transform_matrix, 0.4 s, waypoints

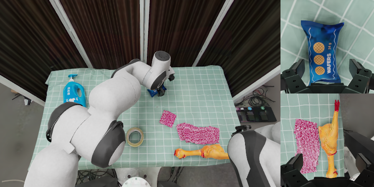R 288 -410 238, 0 0 -100, -100 -5 0, 85. L 632 -87 28, -2 1 -100, -84 -54 1, 72. Camera 198 -37 890, 42 5 -90, 8 -100 -2
right matrix: 0.047 -0.999 0.002 0.288 -0.999 -0.047 -0.001 -0.410 0.002 -0.002 -1.000 0.238; gripper: 0.085
left matrix: 0.539 -0.842 -0.024 0.632 -0.842 -0.540 0.014 -0.087 -0.025 0.013 -1.000 0.028; gripper: 0.072

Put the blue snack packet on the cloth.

right matrix: 0.047 -0.999 0.002 0.288 -0.999 -0.047 -0.001 -0.410 0.001 -0.002 -1.000 0.238
left matrix: 0.553 -0.833 -0.007 0.643 -0.833 -0.553 0.005 -0.092 -0.008 0.003 -1.000 0.017
